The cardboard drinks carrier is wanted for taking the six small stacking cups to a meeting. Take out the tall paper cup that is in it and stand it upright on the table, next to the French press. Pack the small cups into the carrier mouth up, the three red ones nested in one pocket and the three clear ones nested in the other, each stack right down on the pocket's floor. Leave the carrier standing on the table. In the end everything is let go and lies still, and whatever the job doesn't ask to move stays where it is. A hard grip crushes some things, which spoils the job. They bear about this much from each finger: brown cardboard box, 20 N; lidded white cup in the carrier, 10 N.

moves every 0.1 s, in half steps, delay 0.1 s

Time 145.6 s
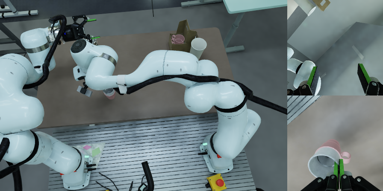C566 R444746373508600496410509543004e551673337 L444693424598500518486433573076e390650300

R536476518498506500495
R543484528500510500495
R562468544500512502495
R544470524500508502495
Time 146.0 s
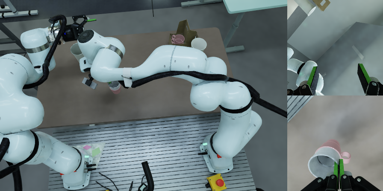C566 R452741379509600495413510549004e557668336 L444693424598500518486433573076e390650300

R538478520500508500495
R543480528500510500495
R560470542498512500495
R546472526498508502495
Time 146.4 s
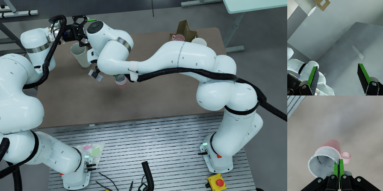C566 R461737386508600495417510555004e562664335 L444693424598500518486433573076e390650300

R538478520500506500495
R546478526500510500495
R562468542500512500495
R544474524498508500495
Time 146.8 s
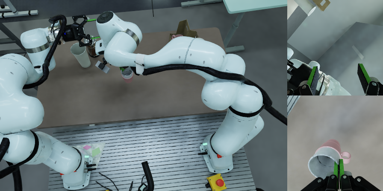C566 R470733393508600494421510561004e567661334 L444693424598500518486433573076e391650300

R536478518500508500495 L524516496492500499500
R544478524500510500495 L549534491482500498500
R562468542500512500495 L565546488480500496500
R544474524498508500495 L541528494488498497500
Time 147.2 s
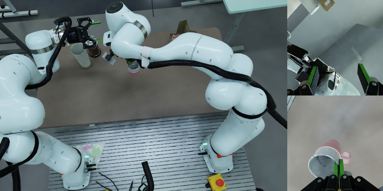C566 R479729400507599493426510566004e571659334 L451698423598501517487440579076e391650301

R536478520500506500495 L535526495486498497500
R544474526500510500495 L545530492482500496500
R562468540500512500495 L566544486480500496500
R544476524498508502495 L543530494486498497500
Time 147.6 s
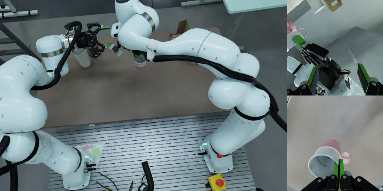C566 R489725407507599492431510571004e574658333 L460705421599501517485450585076e393650302

R536478520500508500495 L537524493486498497500
R544474526500510500495 L543530490482500496500
R560466540500512500495 L563544488480500496500
R542474524498508502495 L543530496488498497500
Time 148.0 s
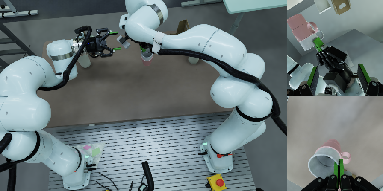C566 R498721413506599492436510576004e577657333 L470711419599501517485461591076e396651303

R534478519498506500495 L537526495486498497500
R540476524500508500495 L541530490482500496500
R557468538500512500495 L564544486480500496500
R540478524500508500495 L545530494486498497500
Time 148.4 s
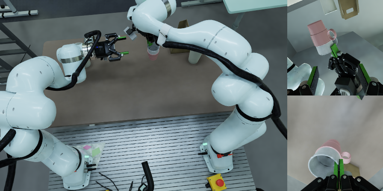C566 R506717420506599491441510580004e579657334 L479718416599500517484472595076e400651306

R512488501 L537526495486498497500
R497494492 L537528492484500496500
R502494496 L547536490484500498500
R504494498 L541528496488498499500
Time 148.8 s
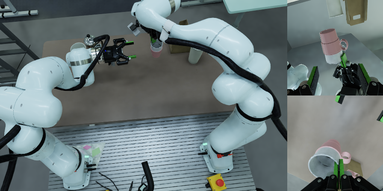C566 R509716422506599491443511581004e580657335 L488725415599500516484483597076e404653309

R504494498 L522512500492498499500
R502494496 L518512498490500497500
R502494496 L518514498490500497500
R502496498 L518512498490500497500
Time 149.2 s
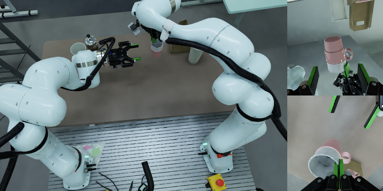C566 R509715422506599491443511581004e580657335 L493729414599500517483491598076e407654311

L514508499492500499500
L512506499492500499500
L512508499492500499500
L514510497492498499500
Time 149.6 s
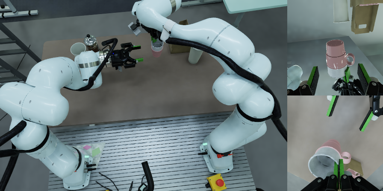C566 R510715421506599491443511581004e580656334 L496730413599500516484497599076e408654312

L510508501494498499500
L506502501
hold
hold
